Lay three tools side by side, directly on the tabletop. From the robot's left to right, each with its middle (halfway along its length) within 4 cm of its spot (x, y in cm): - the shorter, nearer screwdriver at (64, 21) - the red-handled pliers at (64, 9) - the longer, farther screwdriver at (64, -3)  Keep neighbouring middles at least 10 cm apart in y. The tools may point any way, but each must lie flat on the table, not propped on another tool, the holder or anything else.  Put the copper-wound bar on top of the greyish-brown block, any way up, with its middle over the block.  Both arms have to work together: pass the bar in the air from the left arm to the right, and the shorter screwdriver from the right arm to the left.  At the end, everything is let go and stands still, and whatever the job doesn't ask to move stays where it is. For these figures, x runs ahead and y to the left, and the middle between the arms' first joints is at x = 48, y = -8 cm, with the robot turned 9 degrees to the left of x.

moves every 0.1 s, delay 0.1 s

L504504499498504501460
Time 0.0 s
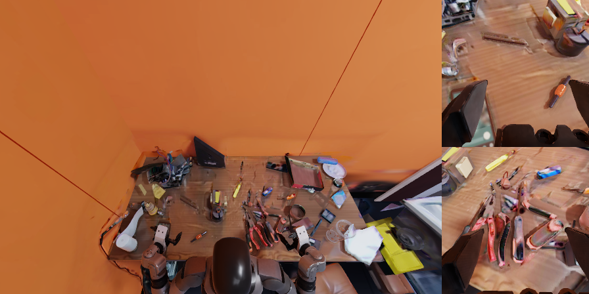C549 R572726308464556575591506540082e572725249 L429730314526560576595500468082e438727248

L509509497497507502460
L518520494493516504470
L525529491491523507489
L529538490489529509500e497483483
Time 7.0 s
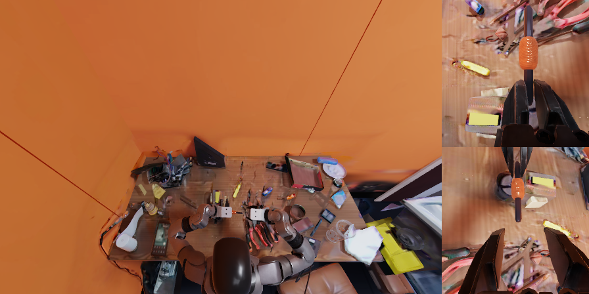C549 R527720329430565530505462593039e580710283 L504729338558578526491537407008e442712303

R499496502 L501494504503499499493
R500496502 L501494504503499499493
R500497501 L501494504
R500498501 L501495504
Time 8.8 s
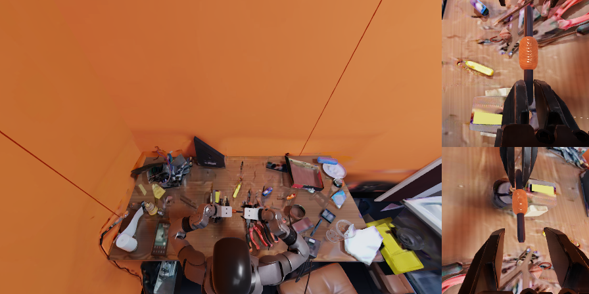C549 R519725331429564531505461592039e577713288 L504727339558576528492539408008e443712303

R492512504
R496507503
R498504501
R500501500501500500461
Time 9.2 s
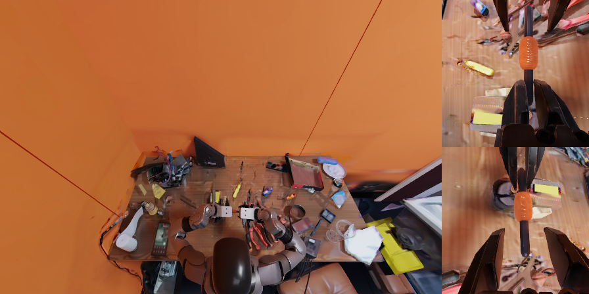C549 R517727332430564531505462592039e575714290 L504727339558576528492539408008e443712303

R500501500501500500461
R500500500501499500475
R499500500501499500492
R499500500501500500492
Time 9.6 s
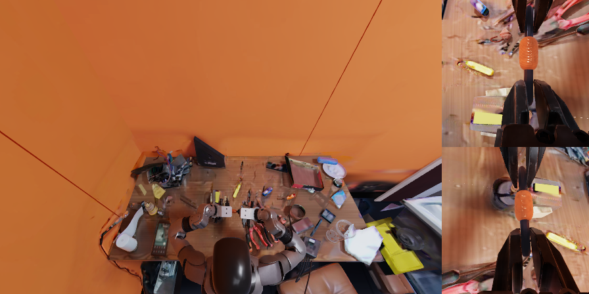C549 R517728332430564531505462592009e575715289 L504727339558576528493540408009e443712303

R499500500501500500492
hold
hold
hold
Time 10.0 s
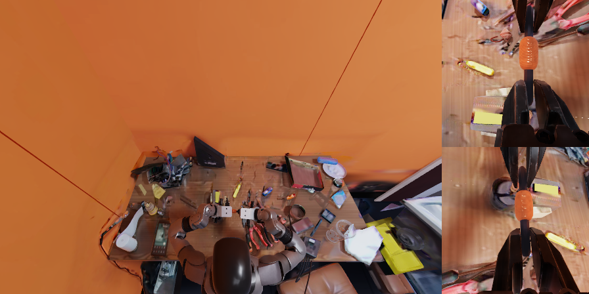C549 R517728332430564531505461592009e575715289 L504727339558576528493540408009e443712303

hold
L501500500499500500527
L501500500499500500527
L500501500499500500520
L499502499
hold
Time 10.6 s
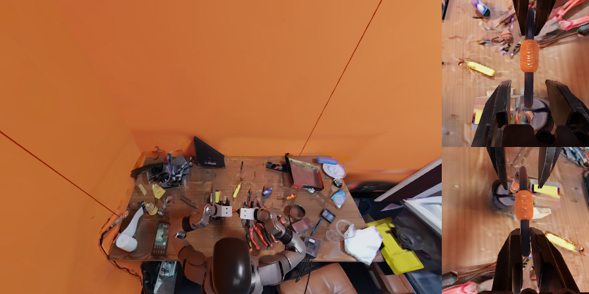C549 R517728333430564532505460592009e575715289 L504727339558576528493540409033e443712304

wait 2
L496497498
L492492497
R508499500499504500492 L480482495499498499500
R515499499498509500492 L471475494498496498500
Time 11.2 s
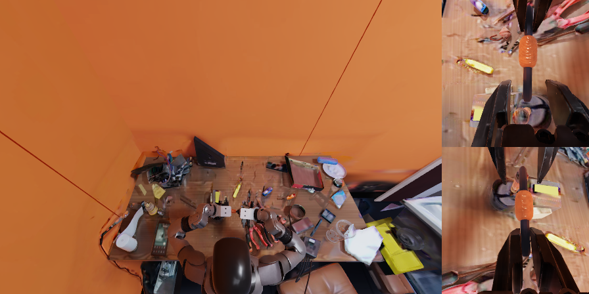C549 R517728332430564532506461592009e576715288 L501725338558577528493538408033e440711301

R531499499496519501492 L456476496494490496500
R542498499495527502492 L447480498491487494500
R553497501495534502492 L440486500489484492500
R556496503495536503492 L438488503490483490500
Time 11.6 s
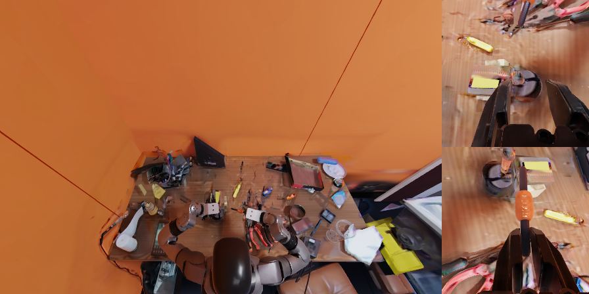C549 R530728331440566546532467589009e578716281 L482721337556578527509527404033e432707292

R559498504495537503492 L436493504491482489500e480491458
R560501504495537504492 L435497505492482489500e484489462
R560503503495537505492 L438501505493482489500
R561505503496537505492 L443504506495483488500
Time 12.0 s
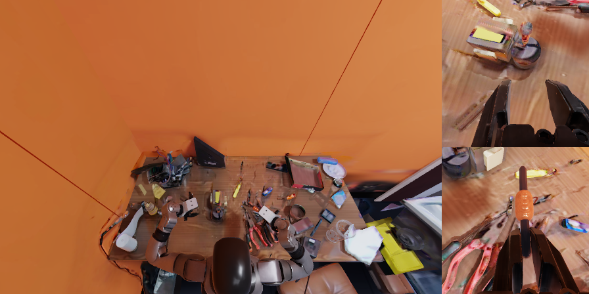C549 R550729330461567563568475569009e579718274 L457723338558576529534510407033e426706280

R562506502497538505492 L455504505497487491500
R562508500496539506492 L466503504498490495500e497492492
R560510496496538507492e506492480 L482501502499495498500e497488494
R554511492496536509492 L493500500
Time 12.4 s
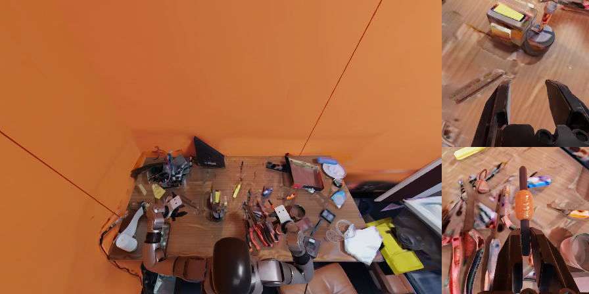C549 R572732330490569572593481531009e579720268 L443726339560573534547502412033e425705276

R551512488499535509492
R552513486500536508492
R552516480500536508492 Le499489496
R551516477500536508492 Le498487495
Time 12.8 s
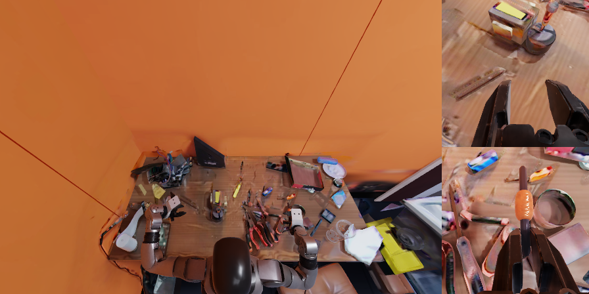C549 R589737325515569571599490488009e577721263 L443726339560572534547502412033e424703275

R544519475501531507492
R537522477501527505492
R525527484501518502492
R515529492501511500492e494502479
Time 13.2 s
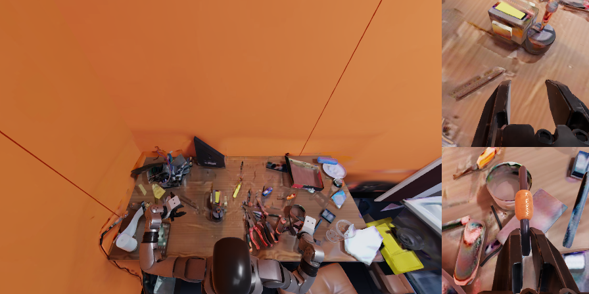C549 R601745317533570563589498455009e574726259 L444726339561572534547502412033e424700274

R506527498500503499492e497498481 Le499489497
R500523503 Le500488497
R499515504
R498511500
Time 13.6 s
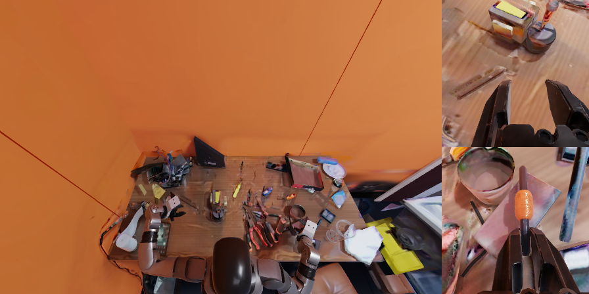C549 R603753316536570562588498452009e572726254 L444726339561572533547502412033e424698274

R499506499
R499503499
R499502499
R498501499
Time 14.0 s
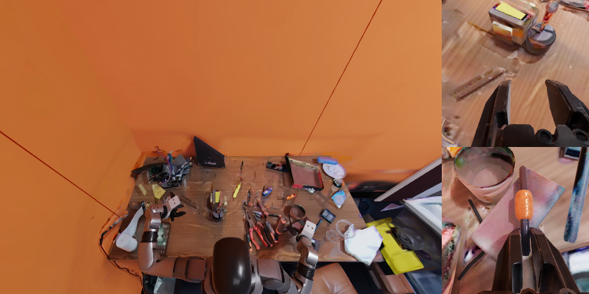C549 R603754316536569562588498452009e571727254 L444725339561572534547502412033e424698274

R498501499
R498501499
R498501499
R498501499
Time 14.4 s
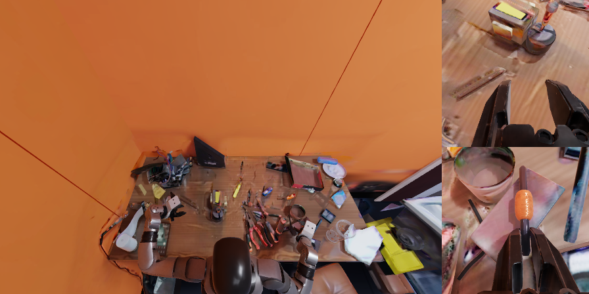C549 R603754316536569562588497452009e571727253 L444726339561572534547502412033e424698274

hold
hold
hold
R499501500500500501520
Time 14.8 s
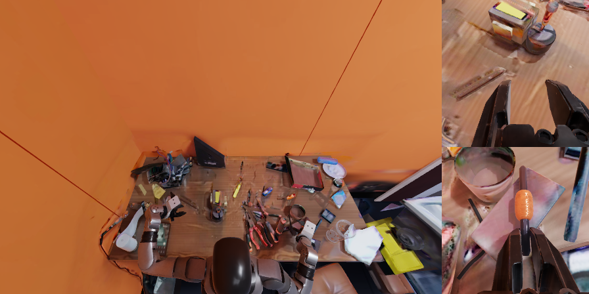C549 R603754316536569562588497453009e571727253 L444726339561572534547502412033e424698274

R500501500500500501520
R500500500500500500516
hold
hold
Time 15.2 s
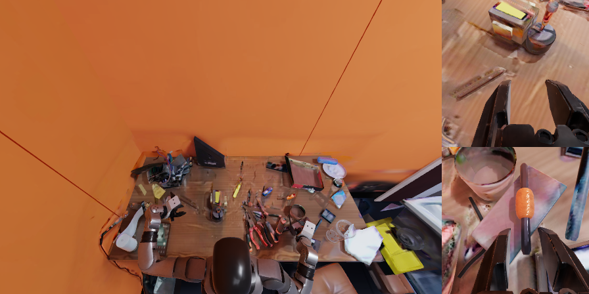C549 R603755316535570562588497453028e572726253 L444726339561572534547502412033e424698274

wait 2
R501494500
R501488500
R498476500500499500500
R494467500500498501500
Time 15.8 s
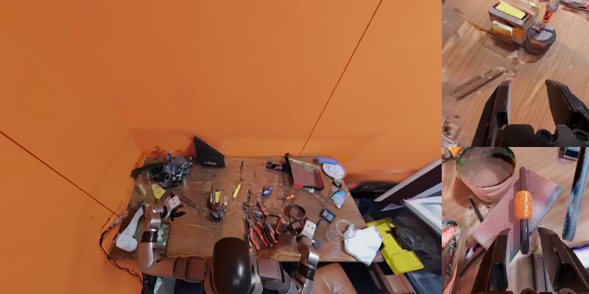C549 R603751316536570562588497453028e573726254 L444726339561572534547502412033e424698274

R478470499498490502500
R463478496496483502500e511485496
R446491495494475502500e509483486
R434498496494470503500
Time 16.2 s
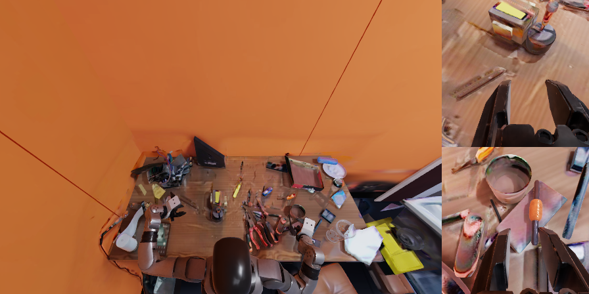C549 R594742314526573563595495468028e575723255 L444726339561572534547502412033e424698274

R428506499494468504500
R429511496493468503500
R431517494492468501500e506491502
R432520493492468501500e508490507
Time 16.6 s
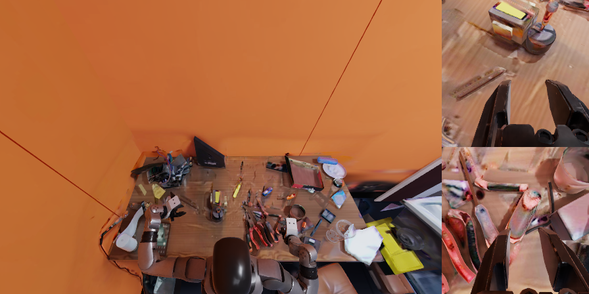C549 R571745314499578562600497506028e577720254 L444726339561572534547502412033e424698274

R436523494493469500500
R439526495493471500500
R455522495494478499500
R468519492494484499500e504496515
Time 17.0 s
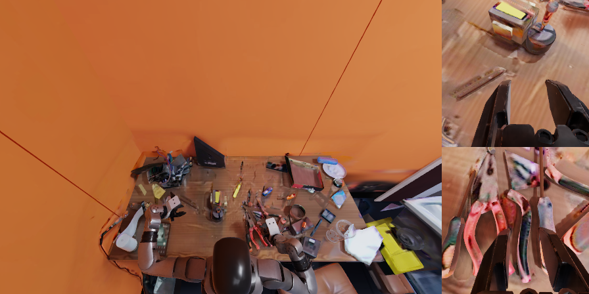C549 R551751314478582553591498540028e579719259 L444726339561572534547502412033e424698274

R485512494496492499500e505492506
R493506498499497500500
R496502501
R499500502
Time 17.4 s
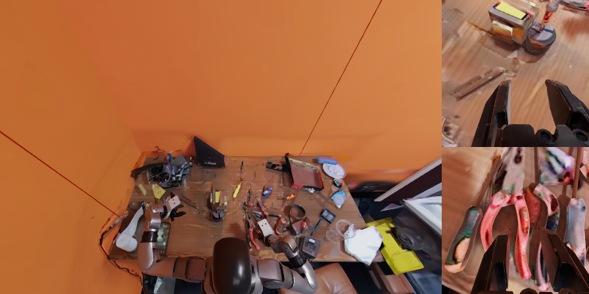C549 R547754313476584549588498547028e579718262 L444726339561572534547502412033e424698274

hold
hold
R498504504
R498508507
R498516509500502500500
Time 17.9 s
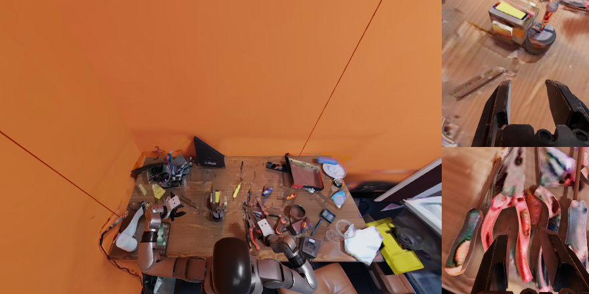C549 R546755314476584549589499547028e579720262 L444726339561572534547502412033e424698274

R498521510
R499522507e496506503
R501521504500501499500e499502500
R501516502
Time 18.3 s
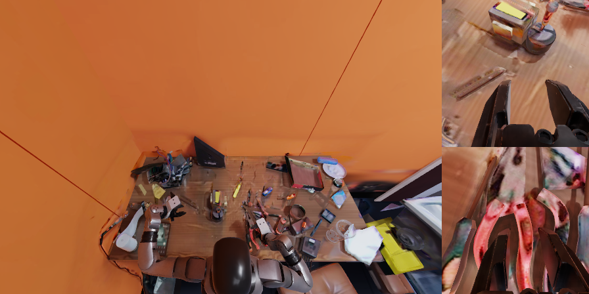C549 R546762316477584549589499545028e577722263 L444726339561572534547502412033e424698274

R500513501
R500507500
R500503500
R500501500500500500473
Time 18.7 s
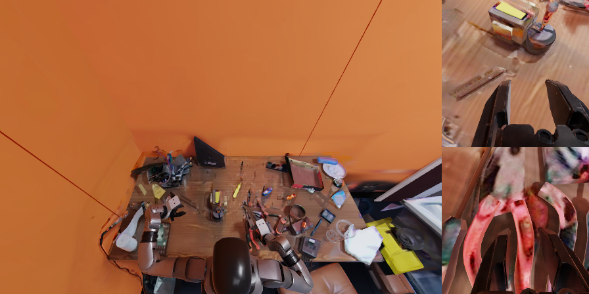C549 R546765317477584550590498544028e577723262 L444726339561572534547502412033e424698274

R500501500499500500473
R500500500500500500483
R500500500500500499483
R500500499500500499483
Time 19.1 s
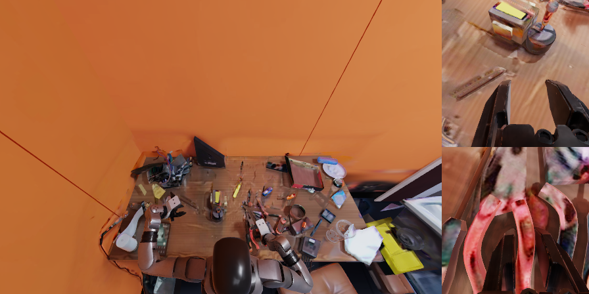C549 R546765317477584549590499545018e576723263 L444726339561572534547502412033e424698274

hold
hold
hold
hold
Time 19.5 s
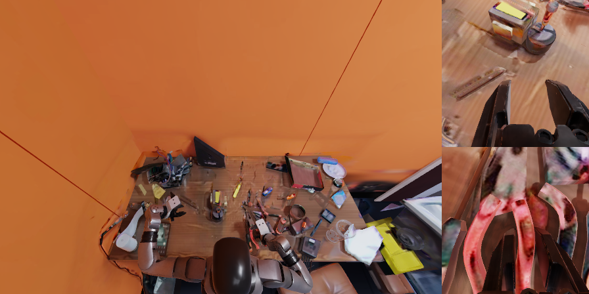C549 R546765317477584550590498544018e576723263 L444726339561572534547502412033e424698274

R500494500
R500488500
R495475500501498502490
R488464502503497503490
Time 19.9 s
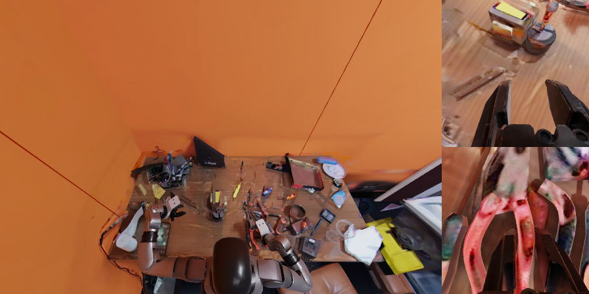C549 R546763316478585548589498545017e577723264 L444726339561572534547502412033e424698274

R469464497506490507490
R453470490506484510490
R439480483506478511490e496504515
R433485479505476511490e491508523
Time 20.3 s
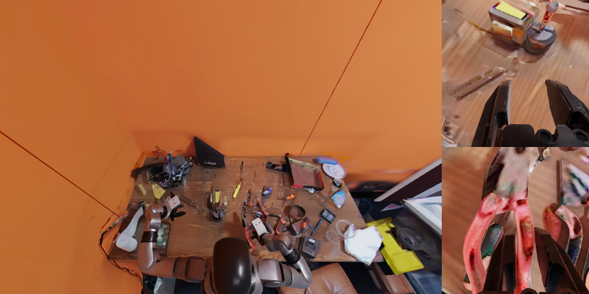C549 R534753314464579549581500559017e575723269 L444726339561572534547502412033e424698274

R428490479504477510490
R427492482503480510490
R427497490502486507490
R430501497501493503490
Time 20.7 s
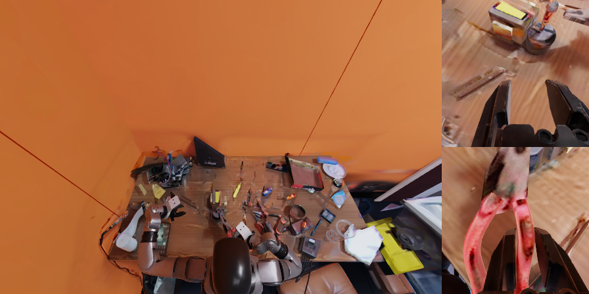C549 R509749311444571543564503577017e565729280 L444726339561572534547502412033e424698274

R433506503499499496490
R437510504496502491490
R450519500492504485490
R464525497490505481490
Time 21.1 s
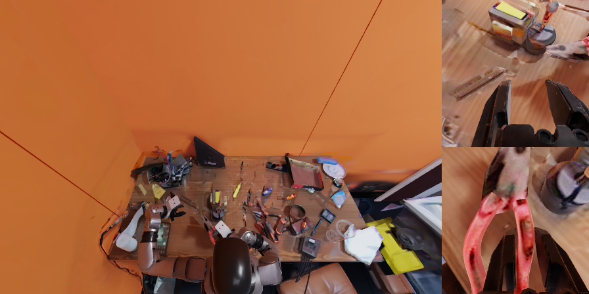C549 R485750313448574542564501577017e546733292 L444726339561572534547502412033e424698274

R482532496492504485490e472494509
R491534497495502491490e489499501
R498530500499501496490
R495522501
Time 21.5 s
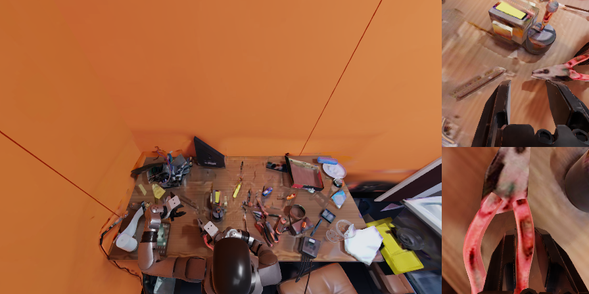C549 R482762311462585537566497575017e537732295 L444726339561572534547502412033e424698274

R495513501
R496507502
R496501501
R497500500
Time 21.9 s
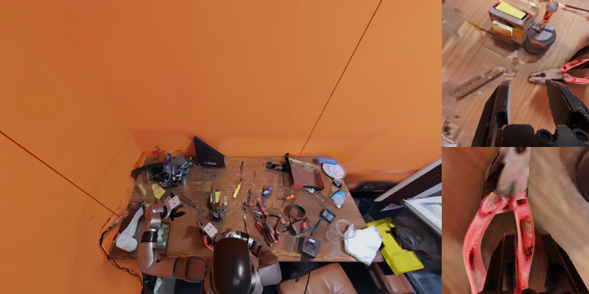C549 R481765312461584537566497575017e537733294 L444726339561572534547502412033e424698274

R498500500
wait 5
R498500500500500501514
R498500500500500501512
R498500500500500501510
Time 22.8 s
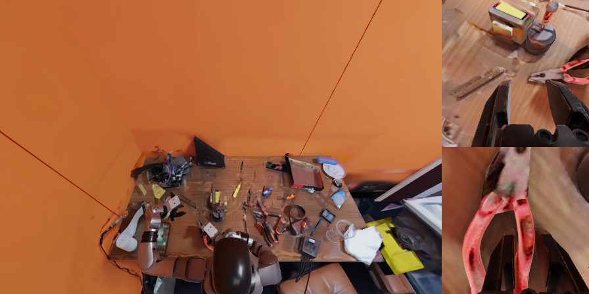C549 R481766312461584537566497575027e537733294 L444726339561572534547502412033e424698274

R497499500
R498499500
hold
R499492500
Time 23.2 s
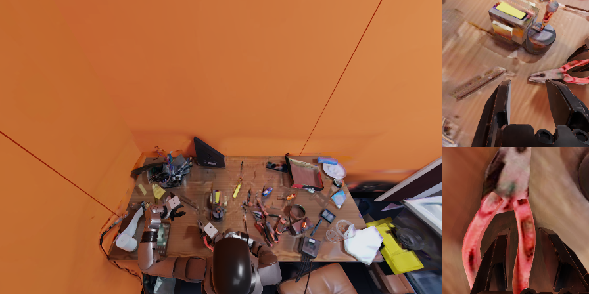C549 R481766312461584537566498575028e537733294 L444726339561572534547502412033e424698274

R499487500
R499475500500498501500
R499467500501496502500
R500470502504489505530
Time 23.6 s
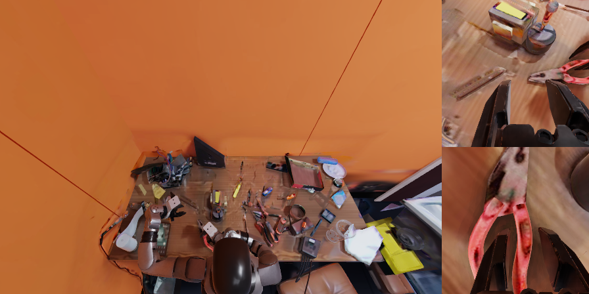C549 R481759312460583538565497576028e537732296 L444726339561572534547502412033e424698274

R501478502506482508530
R503489503507474510518
R505495503509469510500
R509498503508466508500
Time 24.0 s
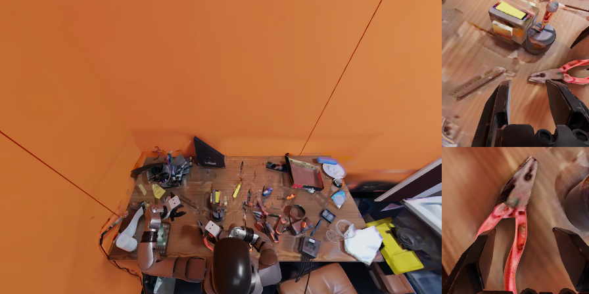C549 R482755313442576529543498590057e544727300 L444726339561572534547502412033e424698274

R511497501508464506500
R513496498506463503500
R515496496504463502500
R518496495503463501500
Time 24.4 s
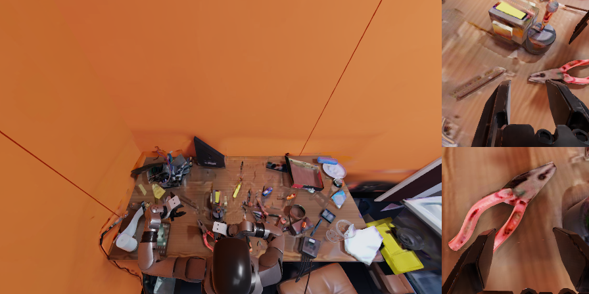C549 R488755314432573507502493600057e557718304 L444726339561572534547502412033e424698274

R522497496503464500500
R525497497504464498500e515480500
R527497498504464497500e510486500
R531498500505464496500
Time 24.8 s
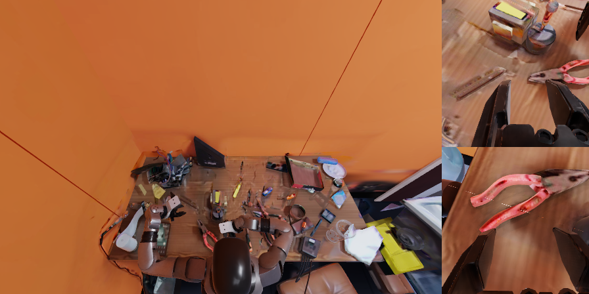C549 R495754312436573478459492591057e563709305 L444726339561572534547502412033e424698274

R534499502506464496500
R536500501506464495500
R536500502506465495500
R537500503505465495500
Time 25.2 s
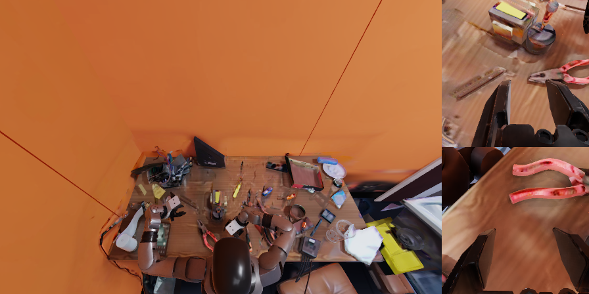C549 R505754311455578457424492564057e564706306 L444726339561572534547502412033e424698274

R538500503505465495500
R537500503504465496500
R538499504504465496500
R536499505504466496500
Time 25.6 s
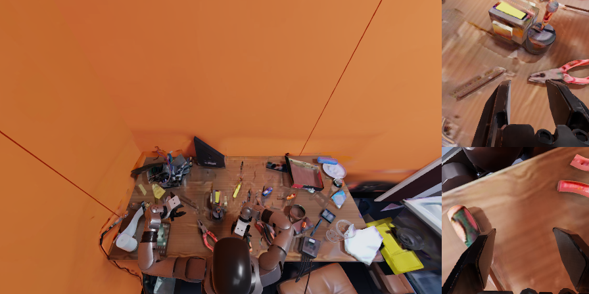C549 R517755310481581445403495526057e561705308 L444726339561572534547502412033e424698274

R535499506504468496500
R527499506503476498500
R520498506502483499500e494489506
R510497506502492499500e496489505
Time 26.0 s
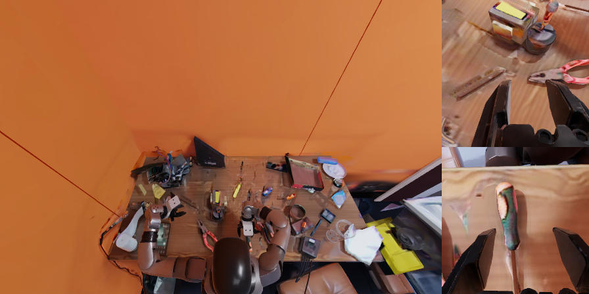C549 R526755310504583444400499492057e559705309 L444726339561572534547502412033e424698274

R504497503
R500498502
R498498503
R499498504
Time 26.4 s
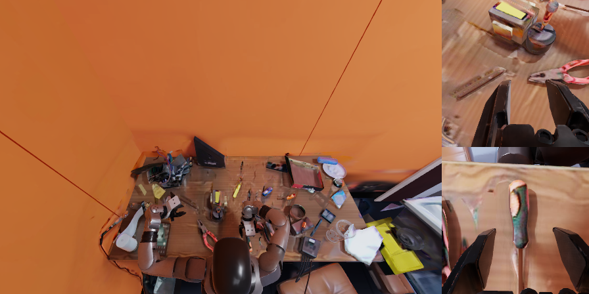C549 R527755310507583445401500488057e558703310 L444726339561572534547502412033e424698274

R499497504
R499497504
R498498503
R499499502
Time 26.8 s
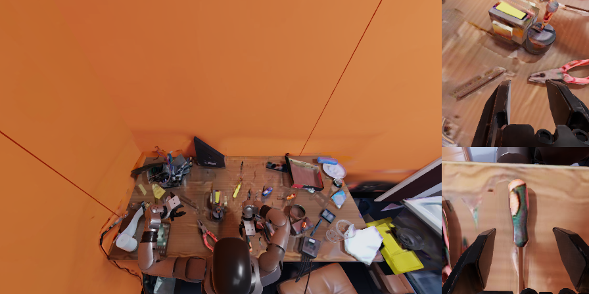C549 R527755311505583445401499489057e558703310 L444726339561572534547502412033e424698274

hold
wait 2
R501505500500499500500
R502509499
R504517498500498500500
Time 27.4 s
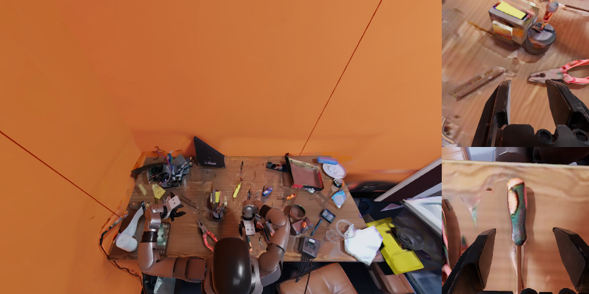C549 R527755311505583445401498489057e558704310 L444726339561572534547502412033e424698274

R505522497
R504522498e491505502
R503520500e489502504
R505517499
